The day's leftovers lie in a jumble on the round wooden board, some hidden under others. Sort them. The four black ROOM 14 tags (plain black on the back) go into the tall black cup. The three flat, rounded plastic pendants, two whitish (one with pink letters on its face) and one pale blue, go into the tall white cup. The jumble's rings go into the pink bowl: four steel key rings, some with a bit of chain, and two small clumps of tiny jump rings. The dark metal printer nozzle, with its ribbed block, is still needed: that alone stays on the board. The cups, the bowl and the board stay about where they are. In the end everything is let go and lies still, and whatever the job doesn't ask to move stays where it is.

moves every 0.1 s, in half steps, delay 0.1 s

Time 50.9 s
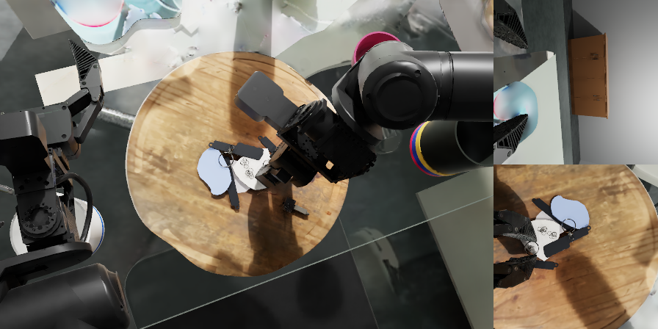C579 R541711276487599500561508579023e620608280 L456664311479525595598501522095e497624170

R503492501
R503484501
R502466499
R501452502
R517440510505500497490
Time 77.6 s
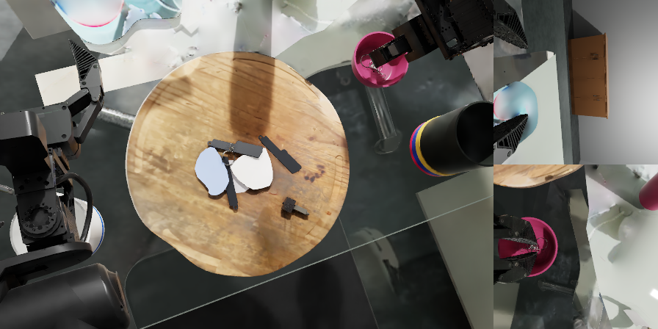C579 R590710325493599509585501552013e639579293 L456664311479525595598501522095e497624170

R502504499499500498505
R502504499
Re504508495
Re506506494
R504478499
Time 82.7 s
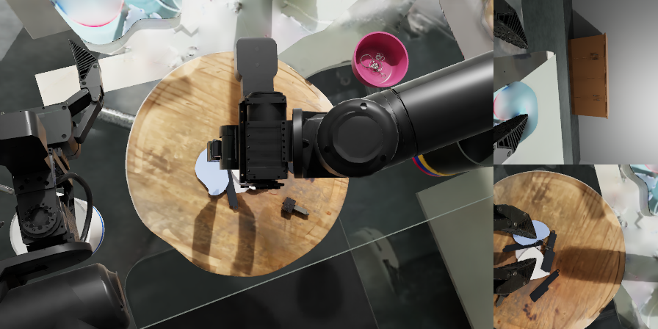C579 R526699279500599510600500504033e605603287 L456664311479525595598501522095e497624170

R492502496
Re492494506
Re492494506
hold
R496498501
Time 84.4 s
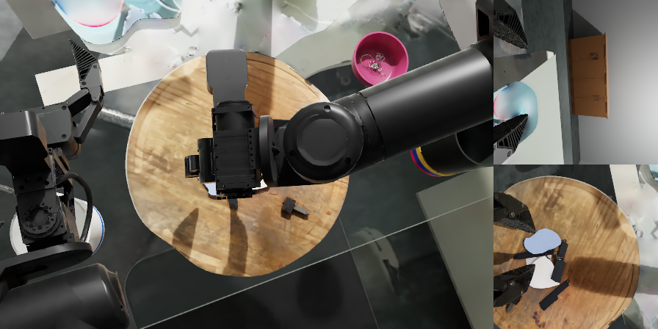C579 R521700272504600504600495508054e596603286 L456664311479525595598501522095e497624170

R489500495499496496500
R490502492497496495500
R492504491495496496500
R492502496
R496500498
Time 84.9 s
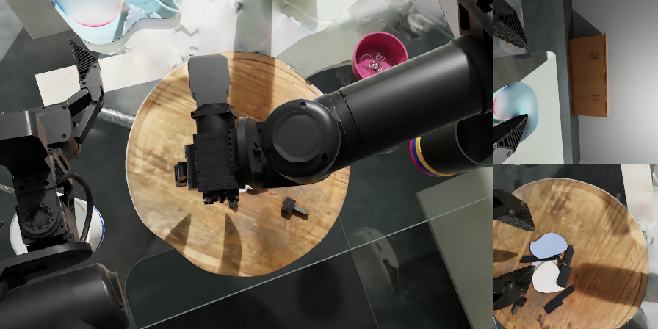C579 R519701270508600501599492511057e591602286 L456664311479525595598501522095e497624170

Re492494503
Re493494504
hold
hold
hold
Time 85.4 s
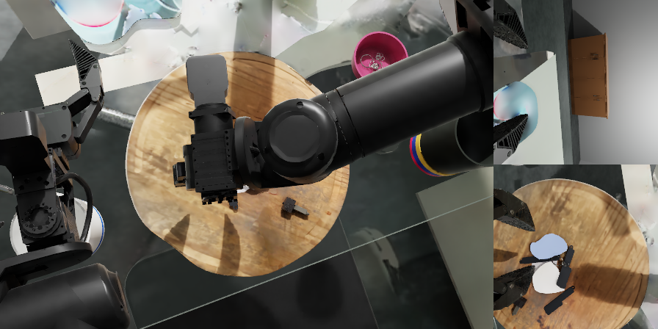C579 R518701270508600501599492511057e590601287 L456664311479525595598501522095e497624170

hold
R500518500499496498500
R500538500499494498500
R504548499501494497500
R506548498502494499500
R503538498
R504528499
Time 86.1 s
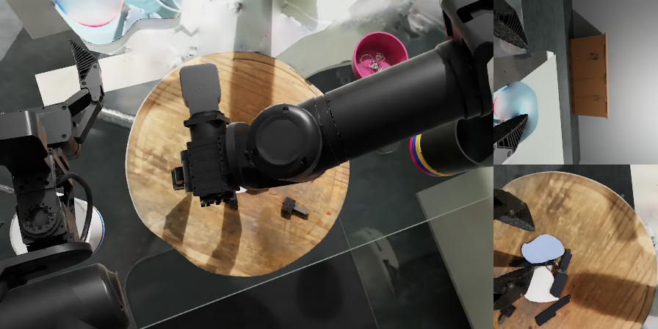C579 R518710270508600502598492516057e587603284 L456664311479525595598501522095e497624170

R502518499
R502512499
R502508499
R502506499e505512489
R503504501499498498481e506512491
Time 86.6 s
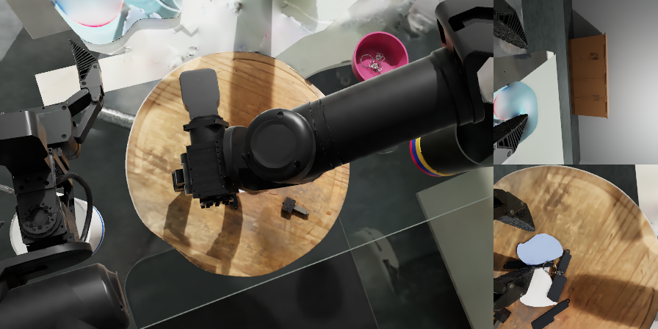C579 R518713270508600502598492516057e586604283 L456664311479525595598501522095e497624170

R504504499497500499481
R505502504500502500485
R504504502502502499493
R504504502502500499494
R504504502500500500494
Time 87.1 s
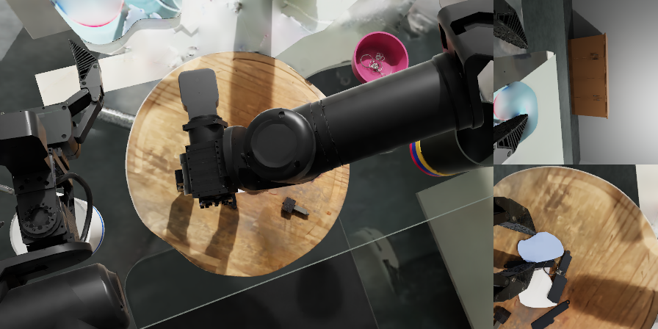C579 R518713269508600502598492516045e587605282 L456664311479525595598501522095e497624170

R504494502500500500504
R504484502
R502464503
R497446507
R497450514503488505500
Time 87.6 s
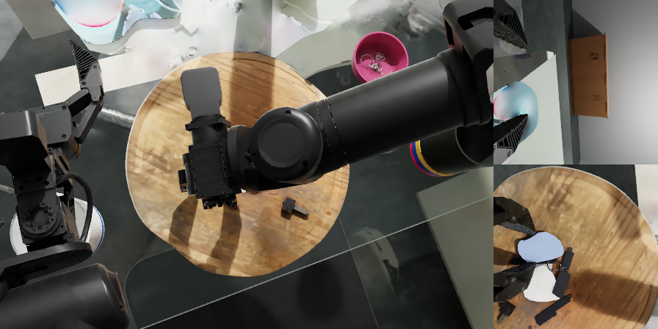C579 R519709269509600502598491517045e589604284 L456664311479525595598501522095e497624170

R500462517508478509500
R506468520509472510500
R506468520509470510500
R507468524512470511500
R506468523511470512500
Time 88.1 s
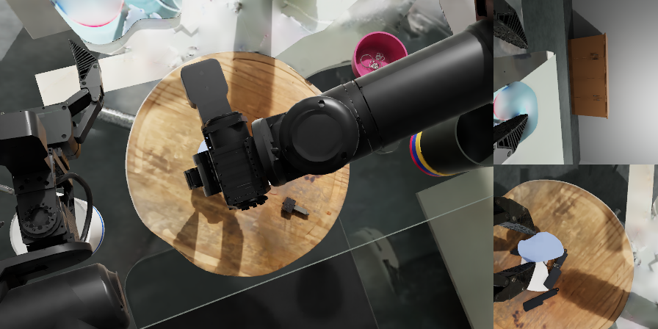C579 R520700273500600510593497537045e595599290 L456664311479525595598501522095e497624170

R507468522509472510500
R507468524511474509500
R503480515506484506500
R500492507
R497496502
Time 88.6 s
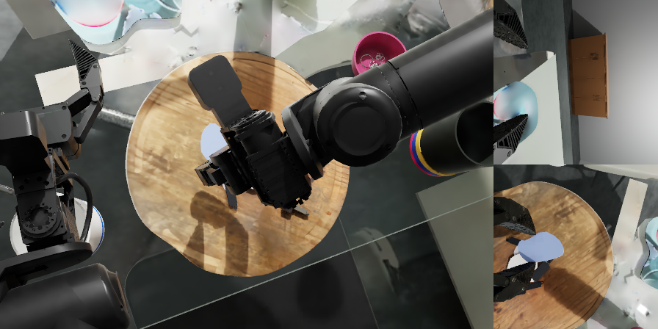C579 R521694277490598516584500554045e600592295 L456664311479525595598501522095e497624169

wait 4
R499494503502486506500 L516504492490506492495
R501492504505474511500 L532508483482510483495
R506492513509468513500 L539500479479512480490e449486471
R507492510507466514500 L542502476477514480492e436484476
R508492512507468514500 L544504475476518482490
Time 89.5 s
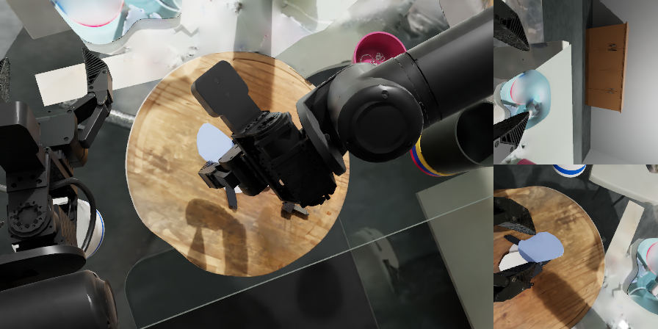C579 R520693277478596516571505570045e604589298 L463666307489539591598491516089e492623167

R506492513507468514500 L543502478477516480493
R507492510507466514500 L539502479477514480490
R508492512509466513500 L537496483479514480492e456498520
R508492512509466513500 L537498483477514480489e455500526
R507492510507466514500 L533502480476514482492
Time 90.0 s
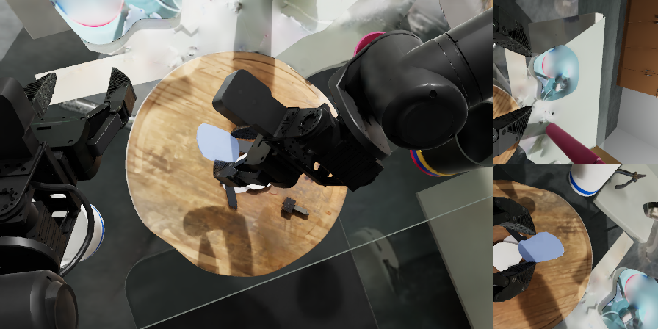C579 R521691279460591512545508589045e611582301 L476669300512559580596473506076e482622168

R508492512507468514500e534482504 L535498484479514480490
R509492510507468514500e534484501 L537500483478514479493
R508494509507468514500 L534502482477514480490
R509494510509468513500 L536500485477512480493
R508492512507468514500 L536500485478512479490e469500555
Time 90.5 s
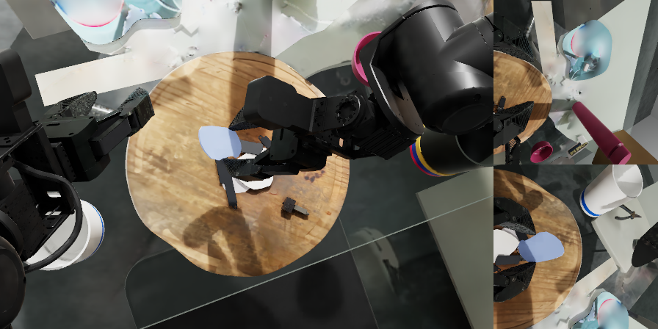C579 R521688280445584503514506599045e618578302 L486671293534571561590456501063e476623180

R505492511507468514500 L537500487478512479493e466496554
R507494514509470513500 L530510480475514481490
R506494513506470513500 L539504483477514480492
R505498511504484507500 L534510479475514481489
R505502511 L535512476474514479492
